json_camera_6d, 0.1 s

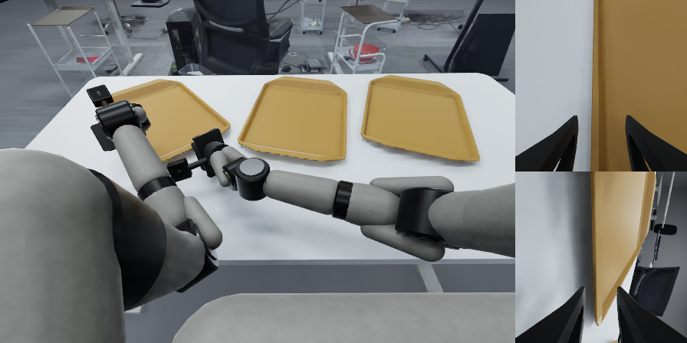R -150 -62 663, -55 -23 80, -27 -87 -42, 25. L -373 -99 689, -47 -2 88, 79 -44 41, 39. Base. Camera 490, -1 -69 -72
{"right": {"position": [-0.150, -0.062, 0.663], "rotation": [-0.791, 0.448, -0.416, -0.267, -0.865, -0.425], "gripper": 0.025}, "left": {"position": [-0.373, -0.099, 0.689], "rotation": [-0.385, -0.895, -0.224, 0.795, -0.445, 0.413], "gripper": 0.039}, "base": [0.000, 0.000, 0.000]}

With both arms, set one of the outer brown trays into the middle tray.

{"right": {"position": [-0.162, -0.064, 0.683], "rotation": [-0.791, 0.450, -0.415, -0.266, -0.864, -0.428], "gripper": 0.026}, "left": {"position": [-0.380, -0.091, 0.704], "rotation": [-0.384, -0.897, -0.220, 0.793, -0.442, 0.419], "gripper": 0.040}, "base": [0.000, 0.000, 0.000]}
